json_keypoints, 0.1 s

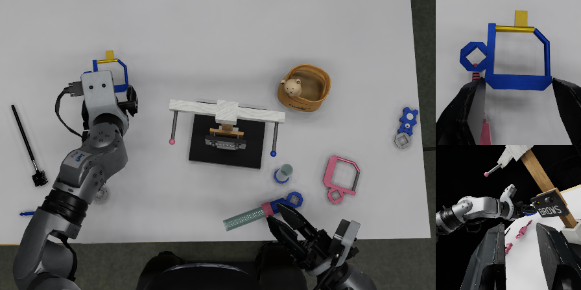R 163 -91 150, 69 69 20, 66 -49 -58, 26. L 386 184 58, 75 8 -66, 13 -99 3, 58. Camera 109 0 1028, 18 0 -98, -1 -100 0
{"right": {"points": [79.8, -174.3, 125.6, 147.8, -80.0, 163.0, 177.9, -102.3, 136.5]}, "left": {"points": [296.4, 173.7, 137.4, 391.0, 144.8, 59.1, 380.6, 222.3, 57.0]}}

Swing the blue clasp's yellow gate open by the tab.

{"right": {"points": [79.0, -181.2, 106.4, 135.2, -87.4, 161.0, 170.4, -106.3, 137.3]}, "left": {"points": [269.8, 198.5, 150.2, 374.0, 166.9, 96.4, 377.9, 204.0, 95.1]}}
